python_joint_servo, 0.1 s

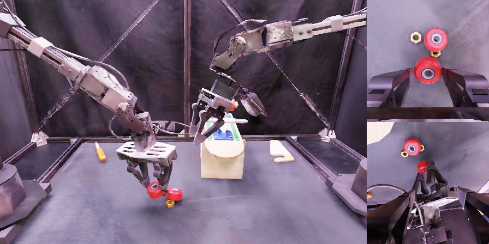R joints -8 5 7 12 56 163, 33 -7 194, -12 39 -91, -99 -8 10, 57. L joints 3 5 32 9 39 -63, 29 92 62, 10 -25 -96, -53 -83 17, 43. Camera -467 43 409, 94 -4 -34, -4 -100 0
right.servo_j([-0.133, 0.084, 0.120, 0.215, 0.979, 2.849])
right.gripper.move(0.057)
left.servo_j([0.048, 0.093, 0.556, 0.150, 0.675, -1.092])
left.gripper.move(0.043)

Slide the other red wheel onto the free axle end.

left.servo_j([0.046, 0.077, 0.549, 0.146, 0.678, -1.086])
left.gripper.move(0.000)
